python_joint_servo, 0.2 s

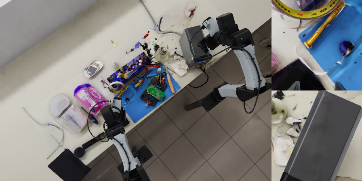R joints -12 78 98 -85 -6 -12, 278 -350 297, 44 2 -90, 3 -100 -1, 98. L joints -10 75 42 -25 18 23, 300 203 90, 44 -39 -81, -63 -78 3, 31. Camera 141 195 1373, 13 -10 -99, -61 -79 0
right.servo_j([-0.207, 1.370, 1.716, -1.475, -0.109, -0.209])
right.gripper.move(0.098)
left.servo_j([-0.181, 1.313, 0.733, -0.435, 0.308, 0.402])
left.gripper.move(0.031)

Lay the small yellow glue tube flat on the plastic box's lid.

left.servo_j([-0.391, 1.376, 0.642, -0.116, 0.336, 0.373])
